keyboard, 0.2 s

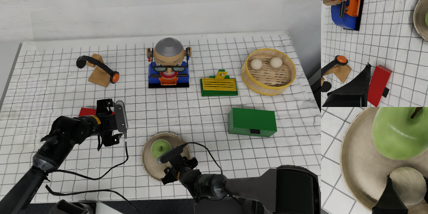R 27 831 154, -25 89 39, 85 0 53, 42. L -167 663 274, 27 84 46, 15 44 -89, 93. Camera 857, -3 90 44, 100 3 0

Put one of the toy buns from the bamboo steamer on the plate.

R> s1 z26
